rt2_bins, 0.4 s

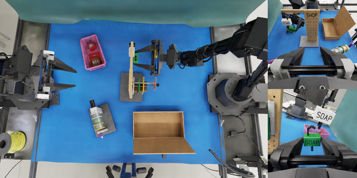R 127 -28 126, -1 100 1, 94 1 34, 43. L 0 196 250, -1 -90 -44, -100 0 0, 42. Camera -132 -15 771, 19 0 -98, 2 -100 1

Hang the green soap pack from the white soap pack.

0 129 136 133 127 127 126 128 128 128 128 128 128 128 90
